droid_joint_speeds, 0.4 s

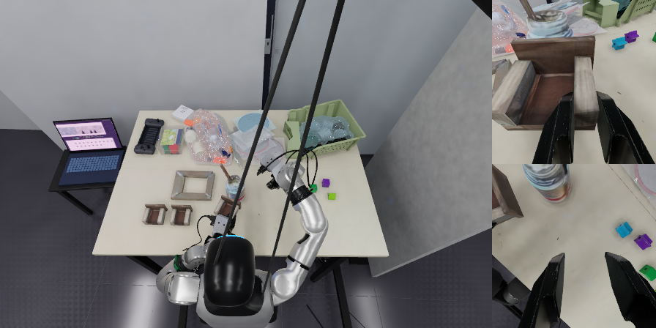R joints -113 -53 75 28 44 76 65, 358 -124 220, 29 30 -91, 74 -68 1, 39. L joints -18 35 -33 -53 -59 48 51, 270 28 108, 87 -37 -31, -39 -92 0, 16. Camera -97 -40 1034, 55 1 -84, 0 -100 -1

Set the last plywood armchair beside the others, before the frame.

[0.00, 0.00, 0.00, 0.00, 0.01, 0.00, 0.00, 0.50, 0.29, 0.12, 0.09, 0.05, 0.21, -0.29, 0.04, 0.85]
